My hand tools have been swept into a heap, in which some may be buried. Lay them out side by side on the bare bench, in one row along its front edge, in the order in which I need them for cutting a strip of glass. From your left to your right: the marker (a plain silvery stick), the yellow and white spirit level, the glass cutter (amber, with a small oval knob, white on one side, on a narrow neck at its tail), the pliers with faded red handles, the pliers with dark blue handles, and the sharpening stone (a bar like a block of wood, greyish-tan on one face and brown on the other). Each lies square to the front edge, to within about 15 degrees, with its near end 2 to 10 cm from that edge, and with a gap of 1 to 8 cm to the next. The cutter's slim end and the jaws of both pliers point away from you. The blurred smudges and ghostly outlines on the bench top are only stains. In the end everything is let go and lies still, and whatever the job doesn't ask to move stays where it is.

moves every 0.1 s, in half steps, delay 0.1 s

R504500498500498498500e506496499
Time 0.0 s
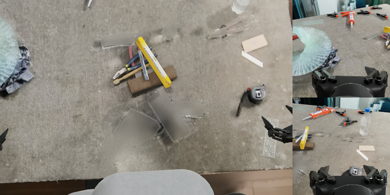C577 R601782303470562573592498540090e575758178 L378776290532561573592497462089e410754168

R515498496499496492500e523486494
R529494491494490485500e547470489
R544488489492484477500e576450486
R553482490491476469500e594432486
R557480492488472464500e609414494
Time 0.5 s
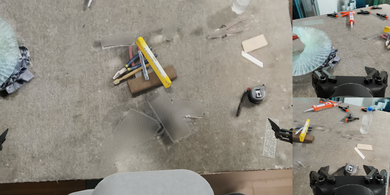C577 R607780302471567568587488548090e585751176 L378776290532561573592497462089e410754168

R552474502486466462500e620398505
R541470515486458462500e624382522
R527470527484452462500e624372544
R510476537484448464500e618368565
R485482549483442468500e605370588
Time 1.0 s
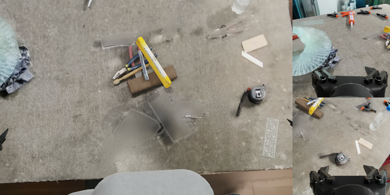C577 R617774304474582551558471576090e613725182 L378776290532561573592497462089e410754168

R462496554483438472500e590376611
R437508557482436478500e574388629
R416524553482438484500e557404641
R398536547481438488500e538424649
R386546534483440494500e522446649
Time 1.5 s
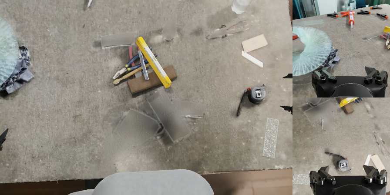C577 R604775316471592525504476597090e631699209 L378776290532561573592497462089e410754168

R381552523482444498500e506464642
R384554511484452502500e496480630
R391552502485458504500e488494611
R408544494487466505500e486502591
R428534494491476505500e487504567
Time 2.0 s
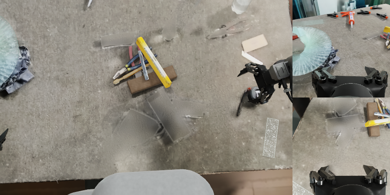C577 R578786319465594499463487592090e633692239 L378776290532561573592497462089e410754168

R456522495494486503500e492504539
R484510498498494500500e496502518
R496502500
hold
hold
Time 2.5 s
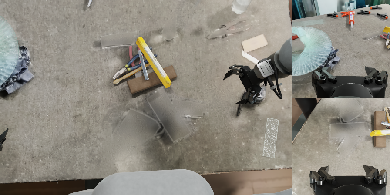C577 R570790318464593492455490589090e631692247 L378776290532561573592497462089e410754168

hold
R499504508e497500506
R489514525506494497500e493500523
R476528552515484494500e487498547
R456536574523474492500e476494568
R442540590527468491500e466490587
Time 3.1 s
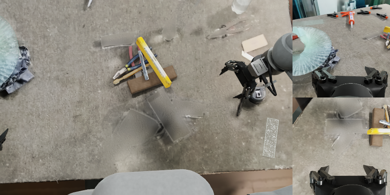C577 R568794326467594498448484584090e629692253 L378776290532561573592497462089e410754168

R423540598531460489500e455486600
R404538602535450490500e442480610
R387532594535442490500e427472615
R378526583533436490500e415466613
R370520566531430489500e403460610
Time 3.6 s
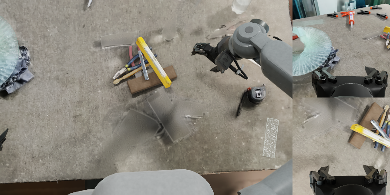C577 R547803352472595515419468548090e616687277 L378776290532561573592497462089e410754168

R372518546527428489500e392454601
R381514525521426488500e388450588
R396512509516428486500e385448576
R418512495512432485500e387450560
R439510487506438483500e392452546
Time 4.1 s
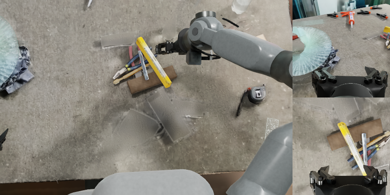C577 R518807361469594516406471483090e591676298 L378776290532561573592497462089e410754168

R462508484504448482500e404458534
R475504489504458484500e419464523
R489504489500470486500e438474515
R494500497499484492500e461486508
R498498502500494496500e484492502
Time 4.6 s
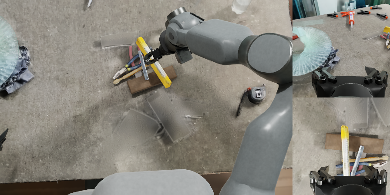C577 R510809357476597506417482448090e572668306 L378776290532561573592497462089e410754168

hold
hold
hold
hold
R498512502500500500460
R494524501500500500460
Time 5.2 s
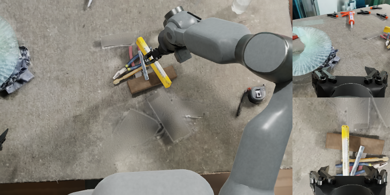C577 R510809358477597506417483447085e569668306 L378776290532561573592497462089e410754168

R492534499500500500460
R490536497500498500477e473516511
R492536497500498500489e473514511
R494536497
R494530497
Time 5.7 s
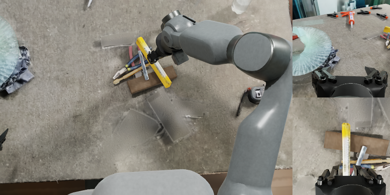C577 R508816358477597507417484446038e565671308 L378776290532561573592497462089e410754168

R494526497
R496516500500500502462
R498508498500500502462
R500504500500502500474
R500504498498502500478
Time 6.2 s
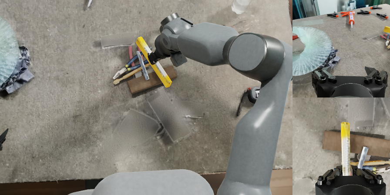C577 R508820358476597507417484446022e564674309 L378776290532561573592497462089e410754168

R498502498498500500478
R498502498500500500478
R498464498
R498424496
R497396508
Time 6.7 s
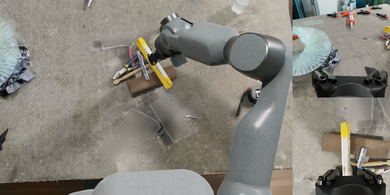C577 R508817357477597505417483447022e564671308 L378776290532561573592497462089e410754168

R496390514
R499432510e498446482
R499472508e491472493
R504496500
hold
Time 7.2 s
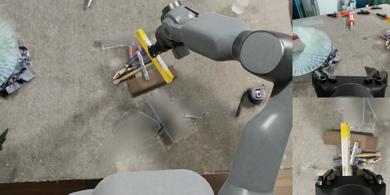C577 R508801358477597506417484447022e566660304 L378776290532561573592497462089e410754168

R498494504
R500496502
R500496502
hold
hold
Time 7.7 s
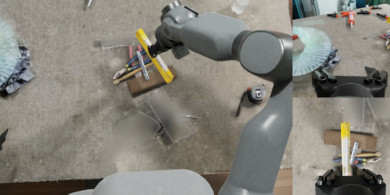C577 R507801358477597507417484447022e566659304 L378776290532561573592497462089e410754168

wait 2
R494504497e500504502
R479516488504500502490e502512504
R457532471508502505490e501522508
R440548443506504505490e503532510
R428552426508506505490e502542514
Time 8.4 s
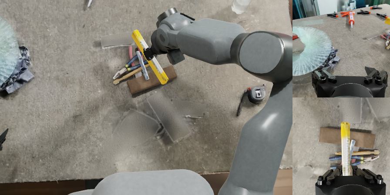C577 R502804356475596512416485448022e566662305 L378776290532561573592497462089e410754168

R424548409507512507490e504548515
R430542388505518507490e505552513
R446532373502522502490e505556513
R463522359498524498490e505558511
R482512353494528495490e505558509
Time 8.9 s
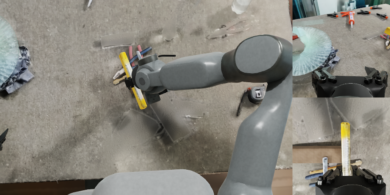C577 R488812335477594525409487462022e567673308 L378776290532561573592497462089e410754168

R501504347491528493490e505556507
R518496351487526491490e506552505
R530488360487524491490e506546503
R531486381487520491490e506538501
R529488405489514491490e504530500
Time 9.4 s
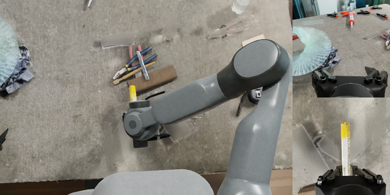C577 R494811298493597522401495489022e568685309 L378776290532561573592497462089e410754168

R516492443492508495490e502520500
R505498472e502510500
R501500492
hold
R500500496
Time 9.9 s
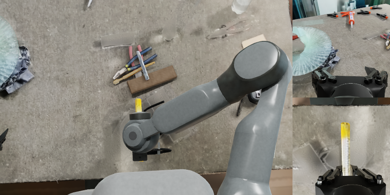C577 R496810291496598519400497492022e568688310 L378776290532561573592497462089e410754168

hold
hold
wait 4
R500530500
R500560498
R504552496
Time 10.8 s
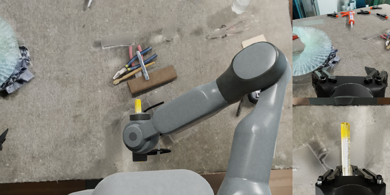C577 R495813291495598519400496492022e568690310 L378776290532561573592497462089e410754168

R504552496
R498564500e494558497
R502552496e501554494
R505528492
R500514502
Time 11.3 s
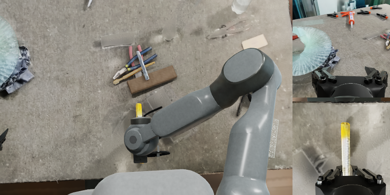C577 R496826290496598519400497492022e566700309 L378776290532561573592497462089e410754168

R500508504500500500514
R500504502500500500513e504512496
R500502502500500500511e504510498
hold
hold
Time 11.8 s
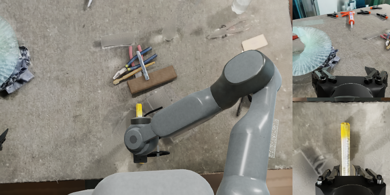C577 R496827290496598519400497492034e567702309 L378776290532561573592497462089e410754168

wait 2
R500474500
R500450500
R496434504502498500496
R497436506
R498436504e521470496
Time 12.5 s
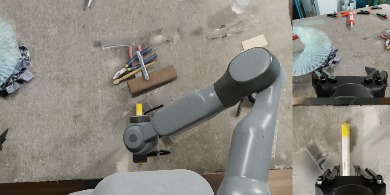C577 R496818290496598518400498492032e568698309 L378776290532561573592497462089e410754168

R498436504e521468496
R498460504
R497484506
hold
hold
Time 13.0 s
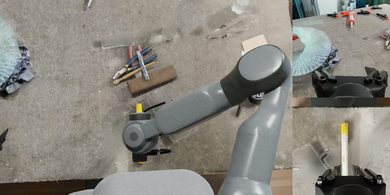C577 R496809291496598519400497492030e571692309 L378776290532561573592497462089e410754168

R499500506e500498500
R493506523500496500500e498496500
R486514551500494498500e496494502
R485520579500492498500e492490503
R483524597500490498500e492488503
R490524612500488496500e490486503
